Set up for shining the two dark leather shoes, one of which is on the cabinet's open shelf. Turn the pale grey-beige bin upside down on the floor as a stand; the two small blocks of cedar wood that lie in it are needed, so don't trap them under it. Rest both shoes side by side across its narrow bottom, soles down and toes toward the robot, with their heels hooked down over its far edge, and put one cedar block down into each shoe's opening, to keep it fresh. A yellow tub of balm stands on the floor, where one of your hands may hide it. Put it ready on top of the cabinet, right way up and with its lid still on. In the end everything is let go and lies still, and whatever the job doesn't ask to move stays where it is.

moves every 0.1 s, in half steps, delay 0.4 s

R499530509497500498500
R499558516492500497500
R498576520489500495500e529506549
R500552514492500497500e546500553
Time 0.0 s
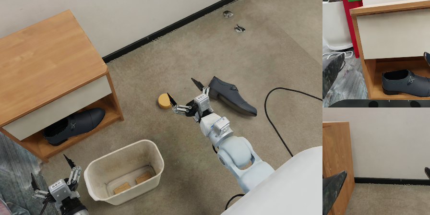C563 R513702376446506584584492554102e606694239 L411701308441506580581509559102e508695172

R498554513493498495500
R495564514491498496500
R498576520489500495500e521504551
R498552513493500495500e531498553
R498552513495498494500
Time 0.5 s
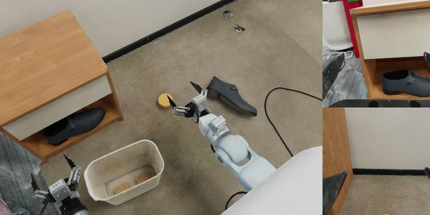C563 R513717380447513584584494554102e610695247 L411701308441506580581509559102e508695172

R494564515492498497500
R498576520491500496500
R498554513492500497500e510500538
R496554512492500497500e514498544
R497562518492500494500
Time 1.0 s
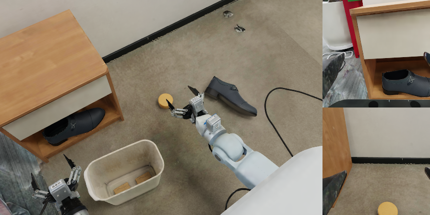C563 R513732385447521582583495555102e612695257 L411701308441506580581509559102e508695172

R499576519489500495500
R501554513492500497500
R499554512492500497500
R494564515491500496500e489504536
R496574519489500495500e487504544
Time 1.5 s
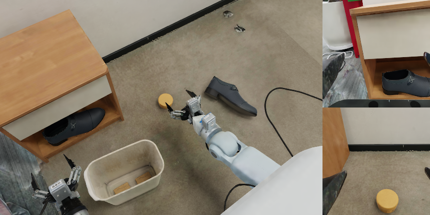C563 R512745389448528581583496555102e611697264 L411701308441506580581509559102e508695172

R500552514493500495500
R500552514492500497500
R499564516492498497500
R497572518491500496500
R499556512492500497500
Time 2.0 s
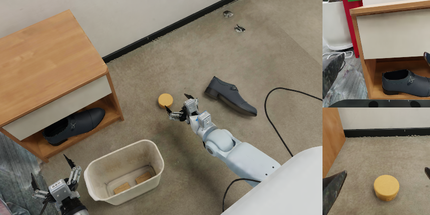C563 R512760392450535579584497555102e607698271 L411701308441506580581509559102e508695172

R496544509494500498500e488500531
R499542509494500498500e491498530
R500538510495500497500
R502532508495500497500
R498526506
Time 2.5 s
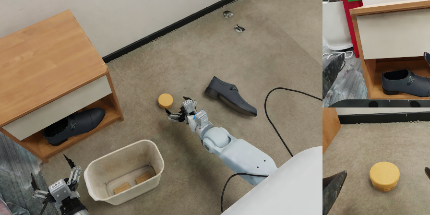C563 R512774396450542576583499555102e602699278 L411701308441506580581509559102e508695172

R496520502
R497518501497500501500
R498516503e499496519
R498516503496500499500e499496519
R501516506
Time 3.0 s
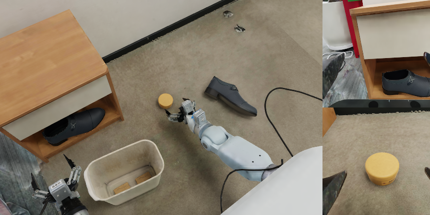C563 R512780398451544575583499555102e599699282 L411701308441506580581509559102e508695172

R501510503
R498506499
R497502498
R496500499
R496500499
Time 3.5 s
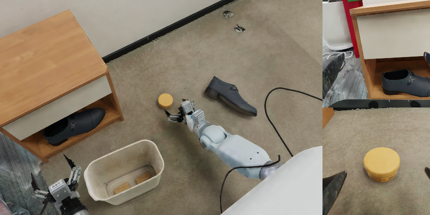C563 R512783399451547574583499555102e598699285 L411701308441506580581509559102e508695172

R496500499
hold
hold
hold
hold
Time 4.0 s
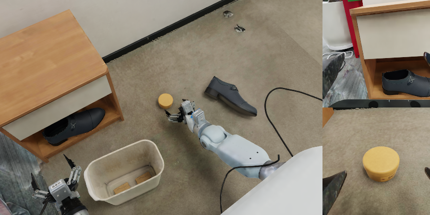C563 R512784399451547574583500555102e597699285 L411701308441506580581509559102e508695172

R489524512
R479550527
R482554526
R488550528
R484550533
R478544538499500497494
R483542539499500497494
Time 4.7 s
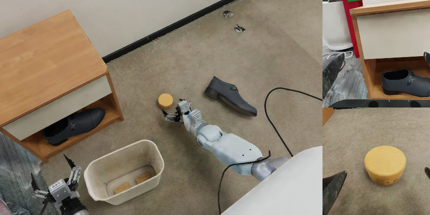C563 R508790403450546574583500556102e588699291 L411701308441506580581509559102e508695172

R497530522498500496495
R508518506498502496460
R511512495499500497460
R506504499498500499469
R500500500498500499487
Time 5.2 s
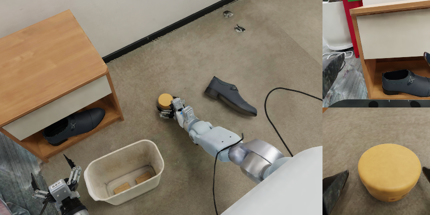C563 R502798411450545574583500556096e572696302 L411701308441506580581509559102e508695172

R502500501500500500487
R506500502501500498487
R507456505
R508410506
R498416506504500505490e587510473
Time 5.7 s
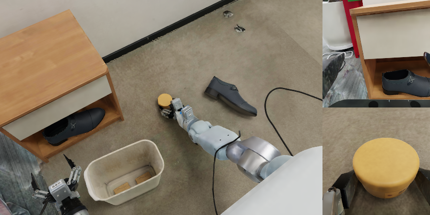C563 R503799411451546574583500556069e574696302 L411701308441506580581509559102e508695172

R479448505505498506490e531498497
R485490497
hold
hold
hold
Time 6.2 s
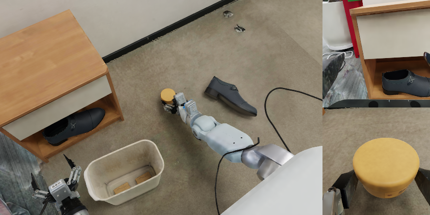C563 R504788411451547574583500555069e585697298 L411701308441506580581509559102e508695172

R485454497500498500490
R470410494500494500490
R455372495502492504490
R451368498504492505490
R453372494504490505490
R456374494502490504490
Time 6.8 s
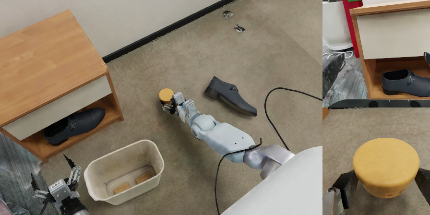C563 R502779410450549572582499558069e590697297 L411701308441506580581509559102e508695172

R459374496502492501490
R457372495503492502490
R456372494502492504490
R456372496502492504490
R458370498503492502490
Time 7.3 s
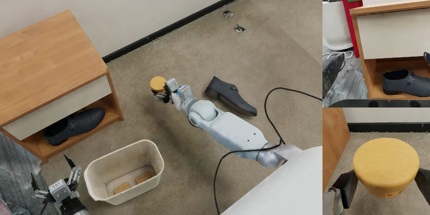C563 R492750408445548568577499564069e598695297 L411701308441506580581509559102e508695172

R460372499503492502490
R458372498503492502490
R459374496503492502490
R459372496502492504490e495472557
R461374497502492504490e522434598
